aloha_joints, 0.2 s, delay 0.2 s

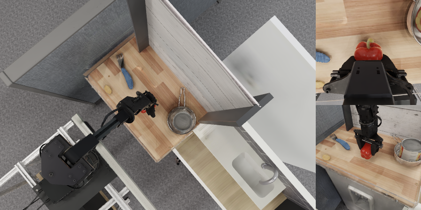R joints 7 16 29 1 45 11, 288 24 40, -1 0 -100, -9 -100 0, 40. Camera 287 -34 860, 4 4 -100, 78 -63 1
[0.115, 0.279, 0.500, 0.020, 0.788, 0.185, 0.71]

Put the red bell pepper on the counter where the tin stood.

[0.119, 0.312, 0.500, 0.024, 0.766, 0.180, 0.00]
